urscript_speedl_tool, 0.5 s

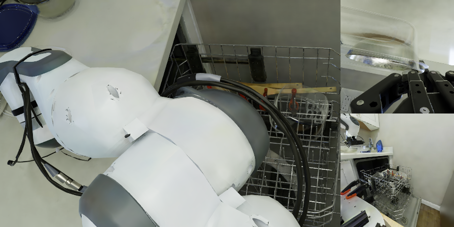R -553 754 528, -82 51 25, -17 20 -96, 10. Camera 856, -22 82 52, 97 26 0

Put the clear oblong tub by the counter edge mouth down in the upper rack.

speedl(in_tool([0.000, 0.000, 0.000, 0.00, 0.01, -0.01]), a=5)
rq_move(254)
